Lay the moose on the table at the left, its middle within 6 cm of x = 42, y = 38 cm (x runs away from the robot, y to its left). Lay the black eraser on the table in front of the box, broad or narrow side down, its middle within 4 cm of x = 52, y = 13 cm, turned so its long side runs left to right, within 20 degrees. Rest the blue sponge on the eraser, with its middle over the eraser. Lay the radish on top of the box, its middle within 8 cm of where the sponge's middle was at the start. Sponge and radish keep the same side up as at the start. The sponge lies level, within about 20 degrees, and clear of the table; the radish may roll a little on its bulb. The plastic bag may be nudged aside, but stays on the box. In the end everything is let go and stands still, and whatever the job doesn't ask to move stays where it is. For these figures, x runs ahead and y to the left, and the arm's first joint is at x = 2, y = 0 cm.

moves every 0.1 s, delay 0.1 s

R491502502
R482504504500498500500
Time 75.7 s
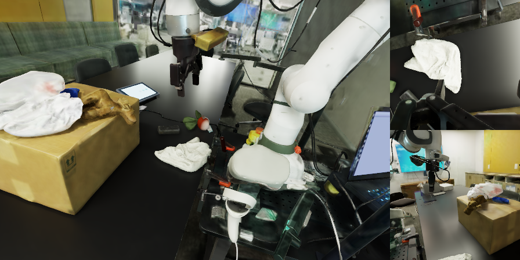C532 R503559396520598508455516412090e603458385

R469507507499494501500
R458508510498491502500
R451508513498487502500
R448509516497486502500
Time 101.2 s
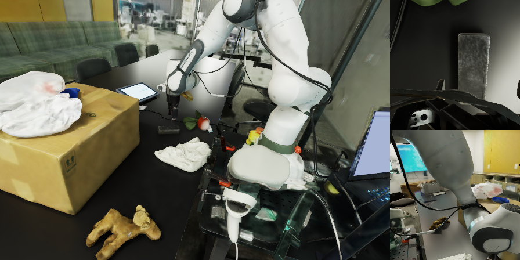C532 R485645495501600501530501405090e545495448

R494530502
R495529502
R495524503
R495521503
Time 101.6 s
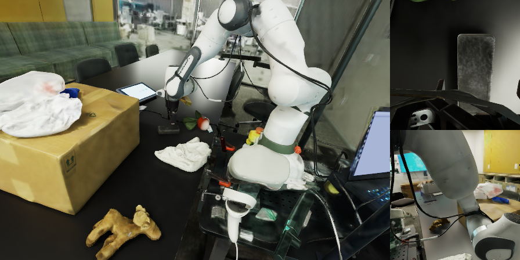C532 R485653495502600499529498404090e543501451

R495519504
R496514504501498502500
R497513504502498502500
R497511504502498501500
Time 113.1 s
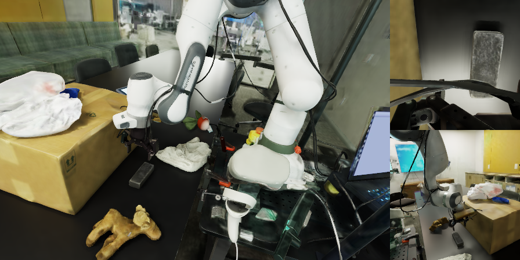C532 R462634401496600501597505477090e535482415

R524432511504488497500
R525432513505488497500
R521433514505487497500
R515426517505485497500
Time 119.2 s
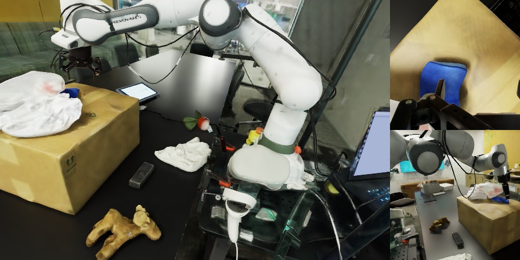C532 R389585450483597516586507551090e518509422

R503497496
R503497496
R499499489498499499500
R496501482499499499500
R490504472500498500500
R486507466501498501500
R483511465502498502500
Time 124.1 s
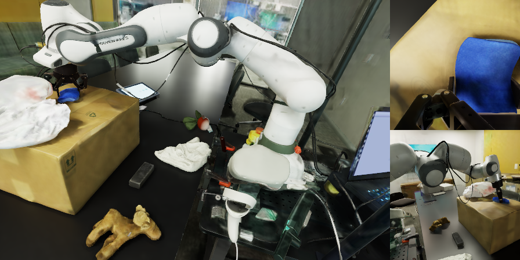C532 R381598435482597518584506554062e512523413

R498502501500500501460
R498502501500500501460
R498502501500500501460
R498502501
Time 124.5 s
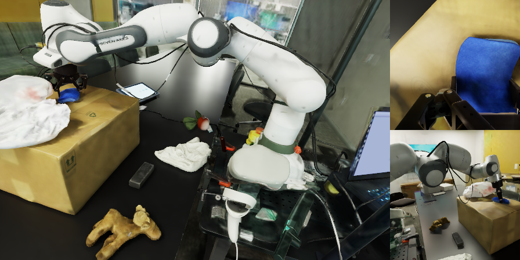C532 R381598435481597518584506554061e512523413

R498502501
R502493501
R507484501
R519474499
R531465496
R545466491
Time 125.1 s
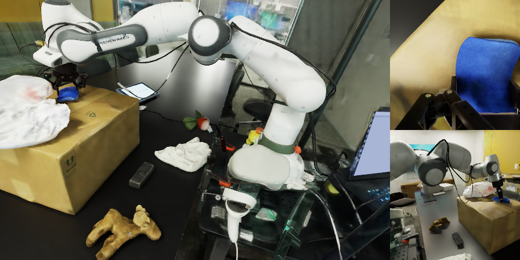C532 R380595436479596518583508555061e514518415

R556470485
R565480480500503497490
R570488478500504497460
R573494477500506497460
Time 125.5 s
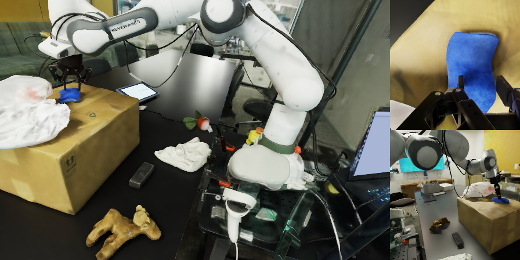C532 R389588433479596518584509554038e520503418

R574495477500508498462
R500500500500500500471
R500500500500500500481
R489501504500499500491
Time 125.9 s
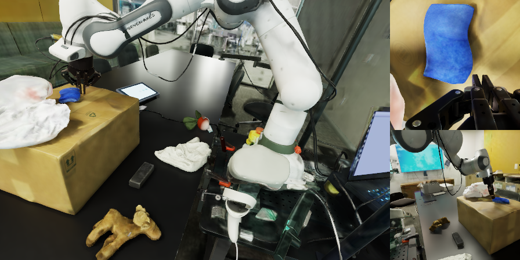C532 R398587429480596519586508551000e526493418

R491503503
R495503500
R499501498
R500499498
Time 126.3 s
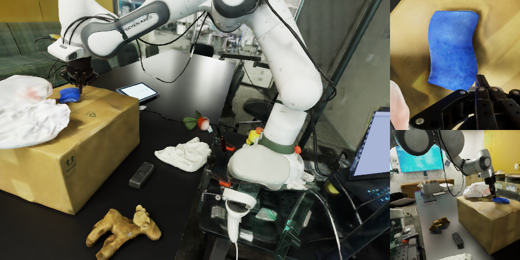C532 R396589430479596518585509551000e525495419

R501498498
R502497499
R502498499
R503498499
R503498499
R499494506500498498540
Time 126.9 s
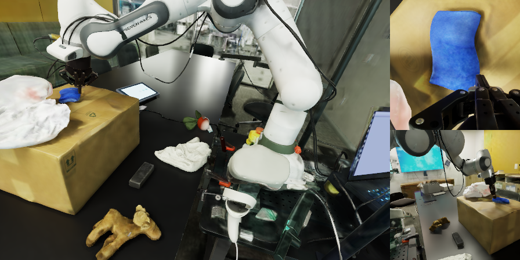C532 R395588430478596518585510551000e524496419

R495490514500496497540
R489490518499495497540
R486492519498495496540
R485496514497495496540
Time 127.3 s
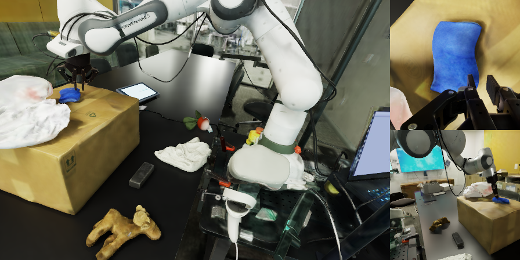C532 R393585435478596519583508555031e523498419

R487499508496496496540
R487501502496497496540
R489501497496497496540
R489500495496498497531
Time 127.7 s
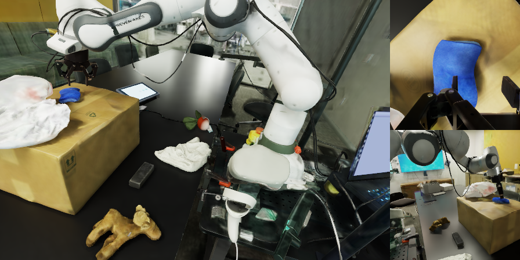C532 R389586440480596518582507557068e520504420

R490499495496498497522
R491499496496498497513
R492499497496498497500
R494499496496498497500
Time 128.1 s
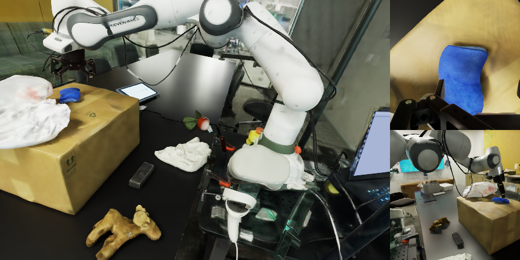C532 R386586441480596517581506559090e517509419

R497499495496499498500
R499499494496499498500
R502498494496499498500
R503498493497499498500
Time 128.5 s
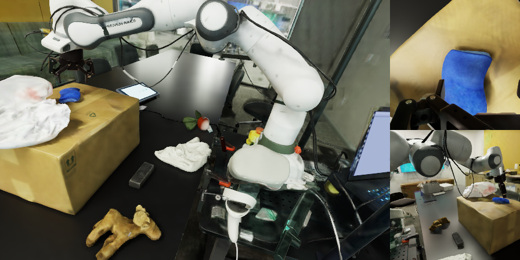C532 R384586441480597517580506559090e516512418

R504497493497499498500
R504497493497500498500
R504497493497500498500
R504497493497500498500
R504497493497500498500
R504497493497500498500
R504497493497499498500
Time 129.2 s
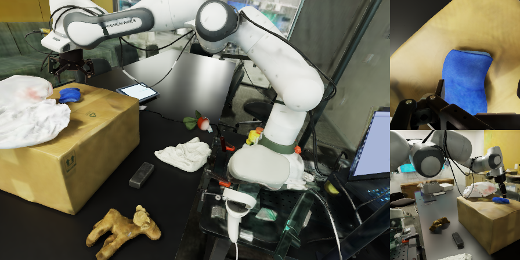C532 R384586441481597516581507559090e516512418

R503498495
R502498497
R502499499
hold
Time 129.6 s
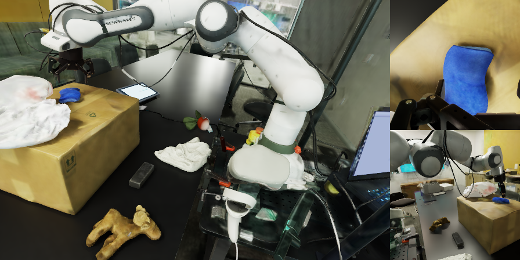C532 R385586440481597514580507559090e516512418

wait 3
R499505492499498499500
R498510485498497499500
R495518485498497499500
R494523487
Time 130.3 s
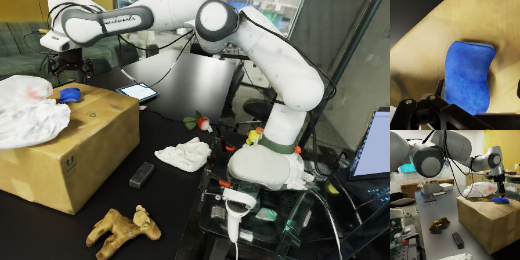C532 R385587437482598513579507561090e515513417

R493524492
R493521495
R493514499
R493511501
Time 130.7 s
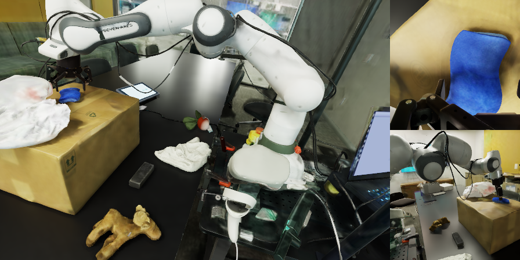C532 R384594434484598511579506562090e514517416

R493509503
R493509503
R492510503
R492511503
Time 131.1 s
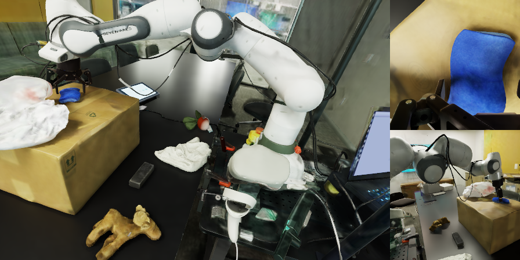C532 R384596434484598510579506561090e513519416

R492510503
R493507503
R494504503
R494502504
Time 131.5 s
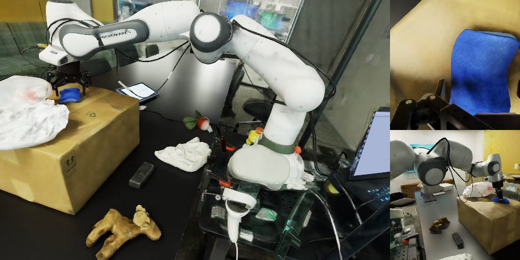C532 R384598434484598510579507561090e513521416

R494501504
R494501504
R494502503
R495502503
R495502503
R495502503
R495502503
R495502503
R495502503
R495502503
R496501503
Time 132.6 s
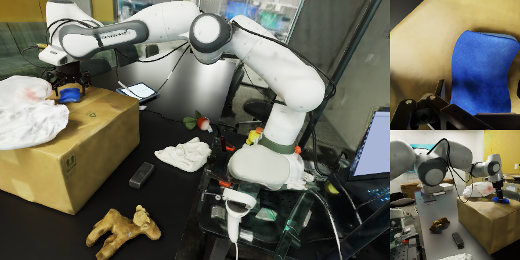C532 R383598434483598511579507562090e513521416

R497501502
R498500502
R499499502
R499499502
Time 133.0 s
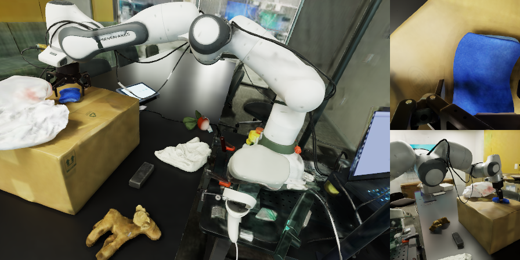C532 R382598434482598511578507562090e513522415

R499499502
hold
hold
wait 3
R500500501501499500460
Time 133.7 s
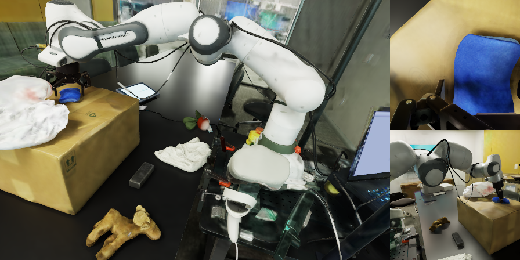C532 R382598435482598511578507562090e512522415

R500500501500499500460
R500500501500499500460
R501500500500500500460
R501500500500500500460
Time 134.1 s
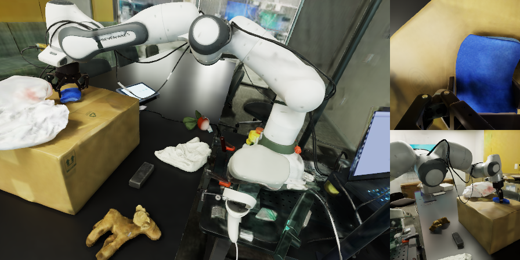C532 R382598435482598512578507562062e512522415

R501501500500500500460
R501501500500500500460
R501501500500500500460
hold
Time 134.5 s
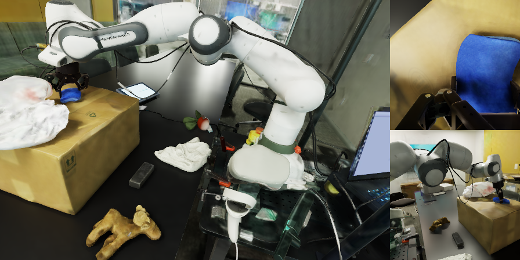C532 R382598435482598512578507562062e513521416

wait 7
R506491500
R510481501
R521471499
R531462496
R543464490
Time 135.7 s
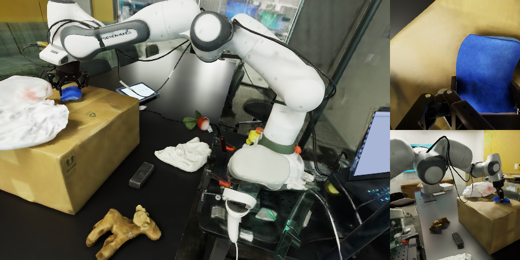C532 R383594436480597512577508563062e515516417

R552470485499502498490
R560480481500504497490
R564488479500505497490
R565492478500508497490
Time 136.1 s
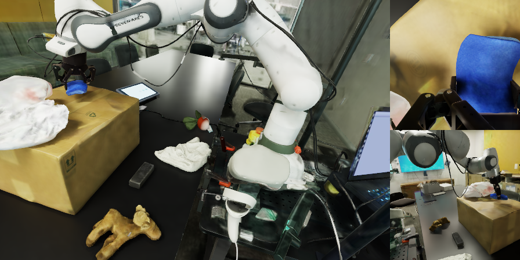C532 R393588432481597512578508562062e522500420

R565493478499510498490
R565492479499512498490
R564491479499512499490
R563490480499513499490
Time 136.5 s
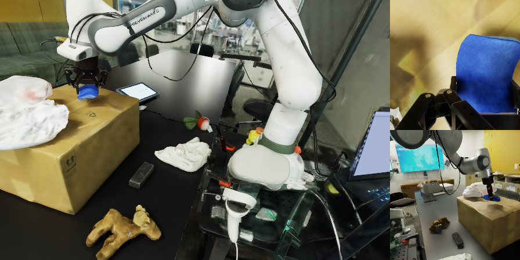C532 R407588427483598514583506556062e531487419

R562489480499513500490
R561489480499513500490
R560488480500513500490
R559488480500513500490
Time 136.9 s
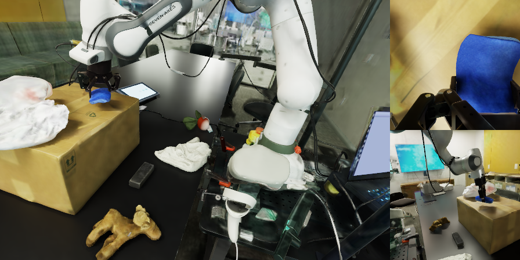C532 R422588422485598515588506547062e540477416

R557488480500513500490
R556488481500513500490
R556488481500513501490
R555490482500514501490
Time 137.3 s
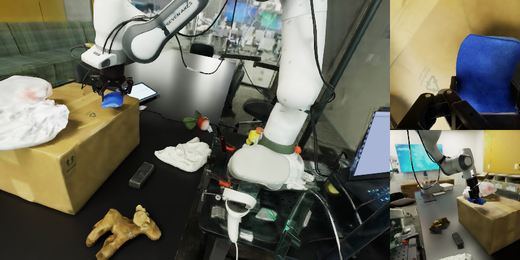C532 R436588416488598517593505537062e548470410

R555491482500514501490
R553496482500513501490
R552499482500513501490
R548506482500513501490
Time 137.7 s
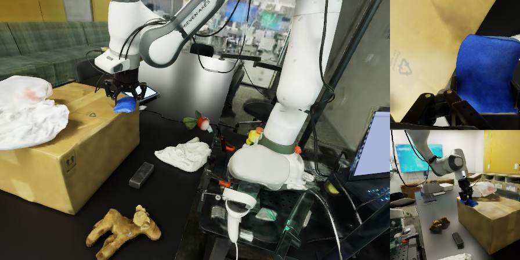C532 R450589411490598518596505526062e556465405

R545511482500513502490
R539518483501513502490
R534523483501513502490
R526529485501513501490
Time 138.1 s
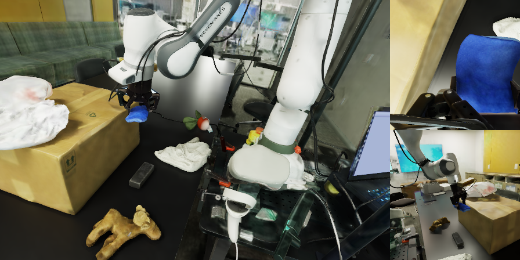C532 R462596407492598518599505515062e559463401

R518533487501512501490
R509538490501512501490
R502543491500512501490
R497546492500512501490
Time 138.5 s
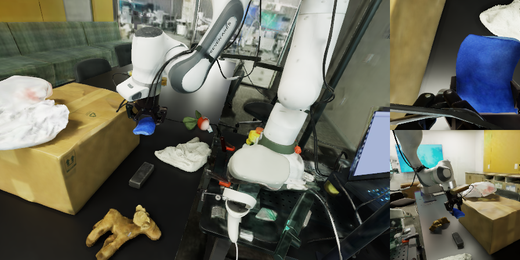C532 R469606404494598521600505504062e556464403

R493548493499512501490
R489548494500512501490
R486548494500512501490
R485548494500512501490
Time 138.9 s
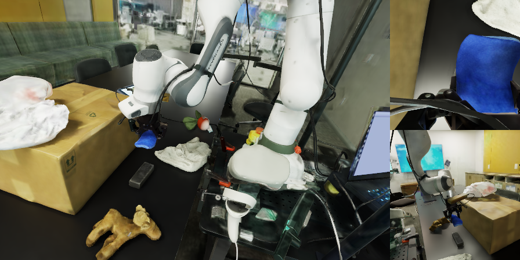C532 R471620402497598521600505493062e546471407

R484549494500511502490
R484549495500509502490
R484547496501507502490
R485536497501505501490
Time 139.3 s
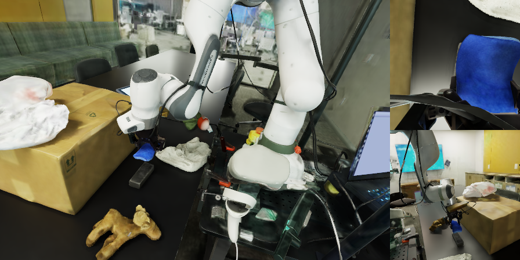C532 R471634400499598520599505485062e536479409

R484531497501503501490
R484525498501502502490
R484522499502501502490
R486520500502501502490
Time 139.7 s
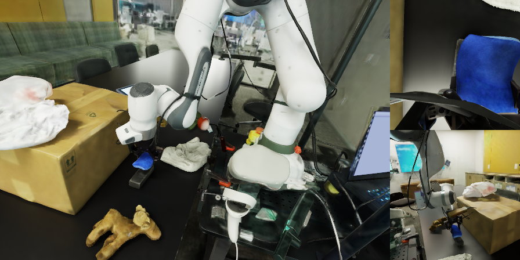C532 R470643399500598520599504483062e529485409

R486515500502501502490
R486513500501501502490
R486511500501501503490
R487510500502501503490
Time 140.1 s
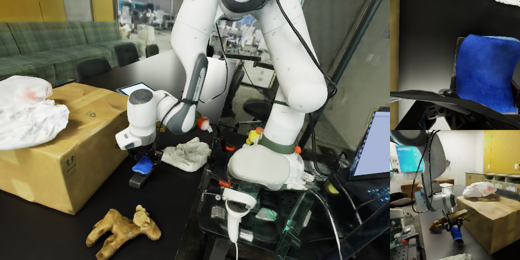C532 R470647399500598520599504483062e527488409

R488510500502502502490
R488511500502502502490
R487509500
R487507501
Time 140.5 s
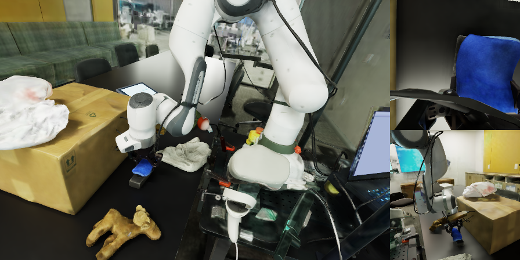C532 R470650398500598520598504483062e525490409

R488504501
R488502501
R488500501
R488500502
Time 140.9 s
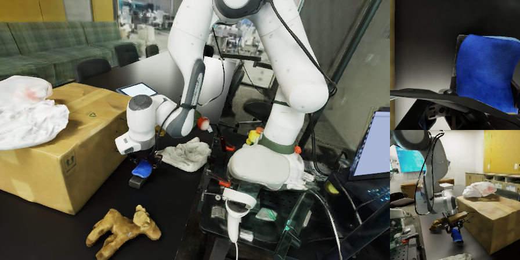C532 R469651398500598520598504483062e524491408

R488500502
R489500502
R489500501
R489500501
R489500501
R489500501
R490500501
R493501501
R497501501
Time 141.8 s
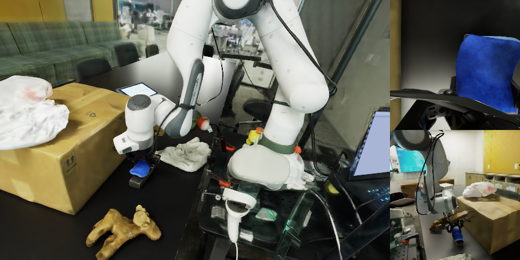C532 R467650398498598521598506482062e524492408

hold
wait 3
R499503500
R499506499
R499507499
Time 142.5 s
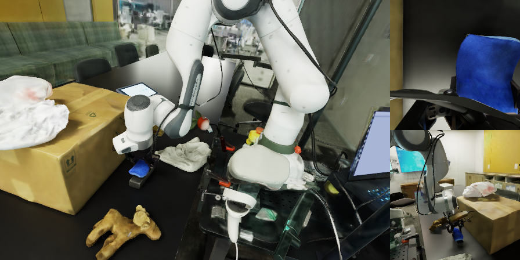C532 R466651398498598521598506482062e523493408

R498508498
R498509498
R497508498
R498508499
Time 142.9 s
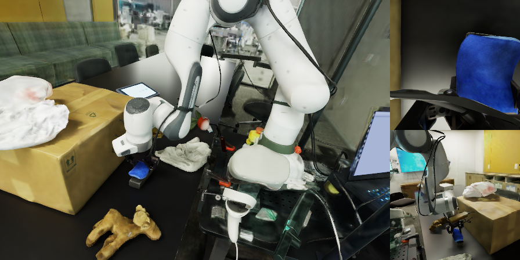C532 R466653398498598522598506482062e522494407

R498509499
R499508500
R499508500
R499509499
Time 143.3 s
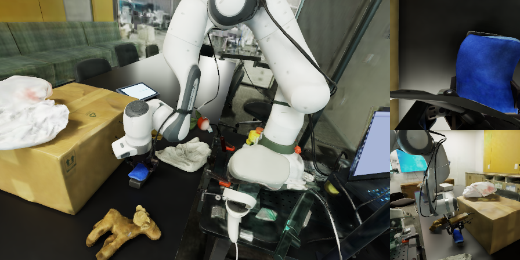C532 R466656398498598522598506482062e521496407

R499507499
R499509499
R500500500
R500500500500500500490
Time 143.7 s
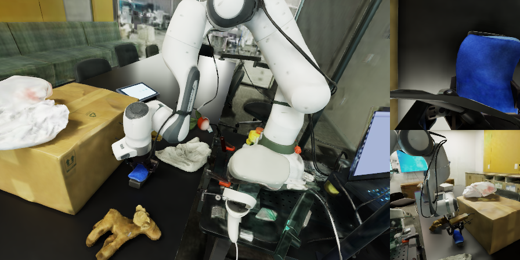C532 R466656398498597522598506482062e520497407

hold
hold
R500500500500500500529
R500500500500500500529
R500499500500500500529
